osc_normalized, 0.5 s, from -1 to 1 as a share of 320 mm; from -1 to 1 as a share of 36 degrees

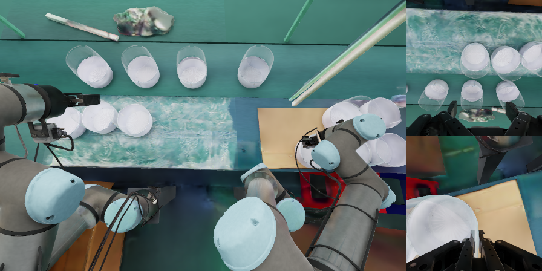R 273 -459 132, 0 0 -100, 26 97 -1, 9. L 368 368 429, 48 0 -88, 0 100 0, 88. Camera 140 8 910, 23 0 -97, 0 -100 0

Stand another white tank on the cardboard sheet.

[0.000, -0.002, 0.003, 0.011, -0.003, 0.000, 0.00, 0.000, 0.000, 0.000, 0.000, 0.000, 0.000, -1.00]
